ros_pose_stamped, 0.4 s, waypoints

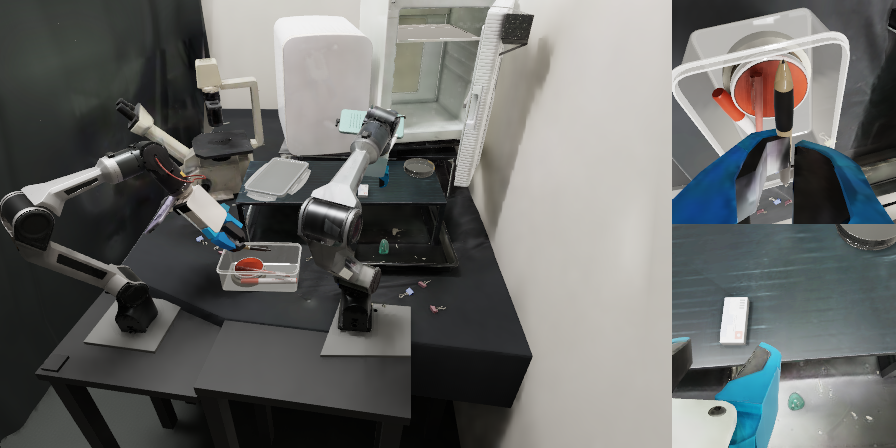R 268 -302 227, 65 -4 -76, -7 -100 -1, 53. L 127 24 109, 15 -47 -87, 97 -10 22, 8. Camera -714 -240 786, 81 2 -58, 3 -100 1
right_pose: {position: {x: 0.2677, y: -0.3021, z: 0.2270}, orientation: {x: 0.937, y: -0.033, z: 0.348, w: 0.008}}
right_gripper: {position: 0.0532}
left_pose: {position: {x: 0.1270, y: 0.0239, z: 0.1094}, orientation: {x: 0.735, y: 0.628, z: -0.102, w: 0.236}}
left_gripper: {position: 0.0078}

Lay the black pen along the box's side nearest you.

right_pose: {position: {x: 0.2676, y: -0.3023, z: 0.2269}, orientation: {x: 0.937, y: -0.033, z: 0.347, w: 0.008}}
right_gripper: {position: 0.0536}
left_pose: {position: {x: 0.1221, y: -0.0086, z: 0.0666}, orientation: {x: 0.762, y: 0.605, z: -0.150, w: 0.174}}
left_gripper: {position: 0.0000}
